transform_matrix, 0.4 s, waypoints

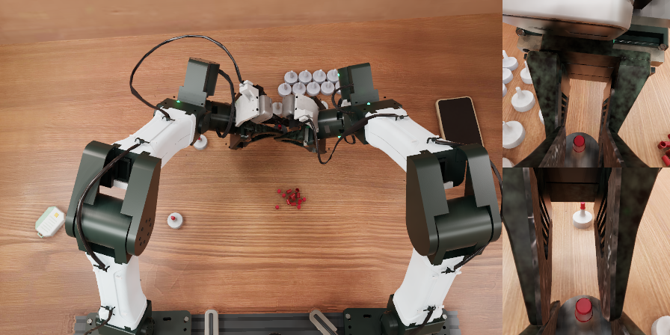R 387 -35 87, 9 87 -49, 100 -9 2, 32. L 384 -25 117, -2 -92 -39, -100 1 2, 26. Camera 27 9 911, 32 2 -95, -1 -100 -3
right matrix: 0.029 0.996 0.089 0.387 0.488 -0.092 0.868 -0.035 0.872 0.018 -0.489 0.087; gripper: 0.032
left matrix: 0.017 -1.000 -0.016 0.384 -0.386 0.008 -0.923 -0.025 0.922 0.022 -0.386 0.117; gripper: 0.026

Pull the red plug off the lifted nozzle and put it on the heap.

right matrix: 0.031 0.996 0.086 0.386 0.488 -0.090 0.868 -0.035 0.873 0.016 -0.488 0.087; gripper: 0.020
left matrix: 0.027 -1.000 0.004 0.387 -0.410 -0.014 -0.912 -0.026 0.912 0.023 -0.410 0.114
